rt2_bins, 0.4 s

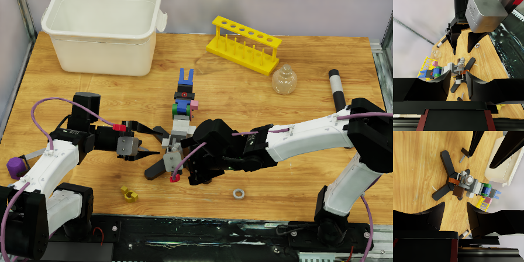R 163 13 126, 48 59 -65, 67 23 71, 56. L 157 121 170, 7 -98 -20, -79 7 -60, 39. Camera -668 0 1199, 64 2 -77, 3 -100 0

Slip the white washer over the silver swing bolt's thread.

0 121 113 121 94 162 109 94 129 128 128 128 128 128 142
